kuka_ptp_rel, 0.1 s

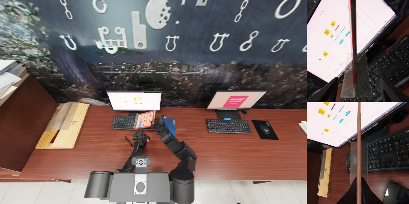R joints -36 21 37 -122 -86 -69 31, 466 -53 240, 69 54 -47, -2 -64 -77, 4. L joints 0 -2 -33 105 -55 8 -32, 427 40 155, 100 -5 1, -3 -64 -77, 58. Camera -57 -45 1173, 62 -2 -78, -1 -100 2

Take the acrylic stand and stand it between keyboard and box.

R: GRIP(0.0)
L: PTP_REL {A1 0.79, A2 0.19, A3 0.26, A4 -0.80, A5 0.30, A6 -0.11, A7 0.18}
L: GRIP(59.8)
